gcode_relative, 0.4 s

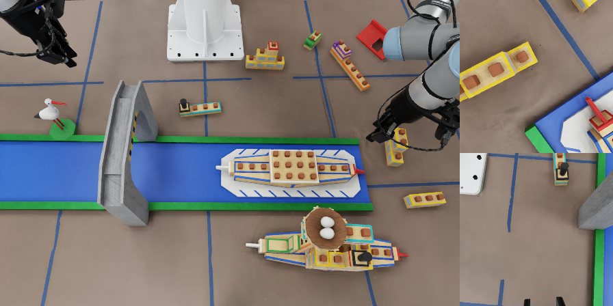R 283 -344 196, -2 26 -96, 100 8 0, 29. L 488 441 113, -6 -11 -99, 79 -62 2, 50. Camera 845 -9 791, -42 7 -91, 8 100 5

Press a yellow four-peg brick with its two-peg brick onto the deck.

T1 G91 G1 X0.0 Y0.0 Z0.0 A0.0 B0.0 C0.0 S29.9
T2 G91 G1 X-12.7 Y55.3 Z-0.1 A2.6 B-2.7 C-32.2 S50.9
